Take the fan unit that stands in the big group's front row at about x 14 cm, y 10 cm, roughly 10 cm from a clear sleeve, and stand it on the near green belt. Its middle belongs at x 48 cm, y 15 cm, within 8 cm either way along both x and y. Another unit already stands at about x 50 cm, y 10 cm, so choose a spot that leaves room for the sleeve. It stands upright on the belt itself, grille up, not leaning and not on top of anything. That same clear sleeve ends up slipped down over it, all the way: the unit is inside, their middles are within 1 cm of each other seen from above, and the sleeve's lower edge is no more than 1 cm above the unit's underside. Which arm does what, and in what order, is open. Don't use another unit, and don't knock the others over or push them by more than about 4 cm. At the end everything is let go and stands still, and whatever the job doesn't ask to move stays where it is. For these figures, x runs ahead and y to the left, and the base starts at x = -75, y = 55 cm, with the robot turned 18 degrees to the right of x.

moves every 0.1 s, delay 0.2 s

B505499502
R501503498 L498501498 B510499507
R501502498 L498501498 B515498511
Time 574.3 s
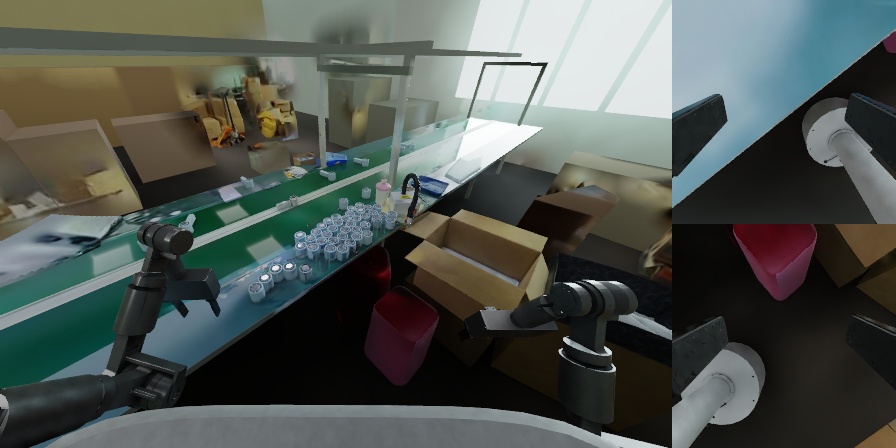C536 R606667344498596529600502502094e622653277 L394665360501600501600499503094e390639304 E500536

R501501498 L498501499 B518497512
R501502498 L498501499 B519497514
R500502498 L498501499 B519496515
B519496515
B518496515
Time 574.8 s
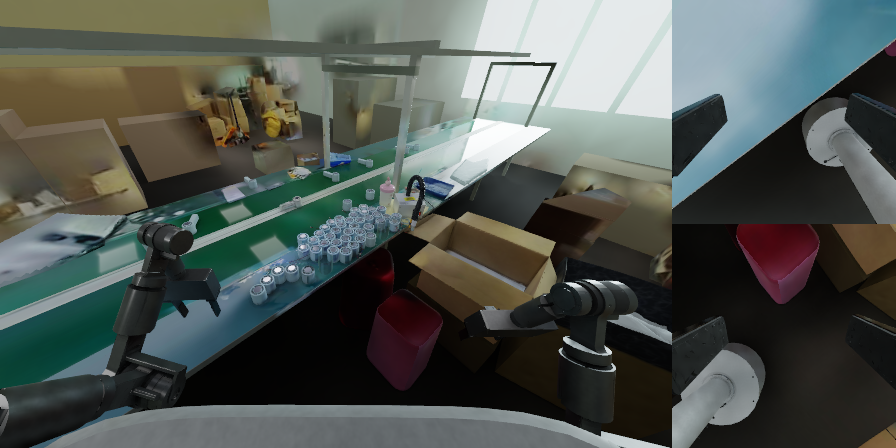C536 R606667344498595530600502502094e622653277 L394665360501600501600499503094e390639304 E500536

B518497516
B518497516
B519497516
B519496515
B519496515
